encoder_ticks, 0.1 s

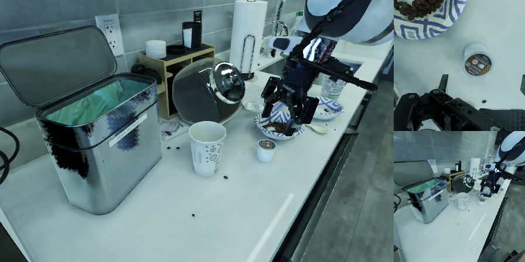R joints -1 -6 17 -146 25 144 -89, 441 161 98, 3 25 -97, -99 10 0, 87. Camera 86 569 408, 74 -39 -54, -46 -89 1
2037,1982,2242,388,2333,3685,1037,87

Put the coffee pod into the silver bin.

2039,1996,2245,388,2335,3698,1036,88
